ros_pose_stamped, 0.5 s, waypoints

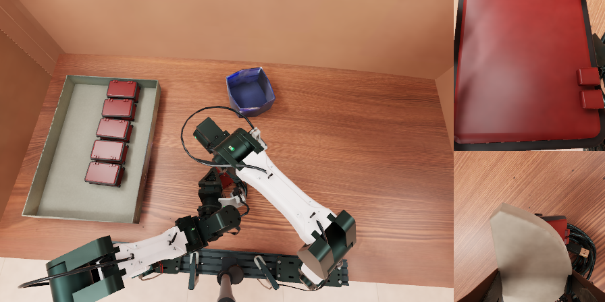R 290 1 179, 24 -9 -97, -73 -67 -12, 45. L 253 58 109, 91 -2 -41, -40 -20 -89, 72. Camera 74 20 893, 33 1 -94, 7 -100 1
right_pose: {position: {x: 0.2901, y: 0.0014, z: 0.1786}, orientation: {x: -0.904, y: 0.406, z: -0.130, w: 0.009}}
right_gripper: {position: 0.0450}
left_pose: {position: {x: 0.2534, y: 0.0584, z: 0.1091}, orientation: {x: -0.647, y: 0.535, z: -0.425, w: 0.338}}
left_gripper: {position: 0.0720}

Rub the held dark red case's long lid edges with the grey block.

right_pose: {position: {x: 0.3275, y: -0.0603, z: 0.1729}, orientation: {x: -0.865, y: 0.486, z: -0.123, w: -0.012}}
right_gripper: {position: 0.0000}
left_pose: {position: {x: 0.2522, y: 0.0597, z: 0.1068}, orientation: {x: -0.676, y: 0.499, z: -0.442, w: 0.314}}
left_gripper: {position: 0.0310}
